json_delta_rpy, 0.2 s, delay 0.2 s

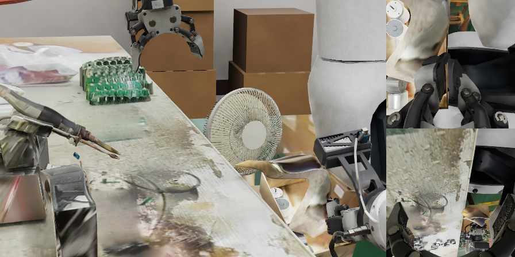R 258 -230 151, -15 5 -99, -98 -16 14, 121. L 38 101 -14, 1 -90 -43, -99 -8 13, 3. Camera 357 794 357, -13 -94 -30, -99 14 0

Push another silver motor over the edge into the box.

{"right": {"position": {"x": -0.5, "y": -0.3, "z": -0.3}}, "left": {"position": {"x": -1.4, "y": 7.2, "z": 26.6}, "rotation": {"roll": -0.2, "pitch": -2.3, "yaw": 0.5}, "grip": 0.00}}
